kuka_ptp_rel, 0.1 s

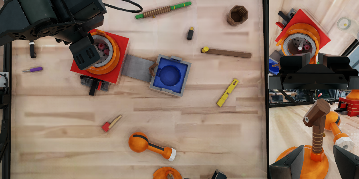R joints 66 135 82 -49 78 100, -272 -142 62, 46 87 -19, 89 -47 2, 39. L joints 28 103 94 -73 -2 0, 167 144 179, 9 -15 -98, 88 47 1, 18. Camera -4 4 865, 4 1 -100, -1 -100 -1

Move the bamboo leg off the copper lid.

R: PTP_REL {A1 -0.17, A2 0.15, A3 0.05, A4 -0.60, A5 -0.03, A6 0.49}
R: GRIP(38.2)
L: GRIP(17.1)
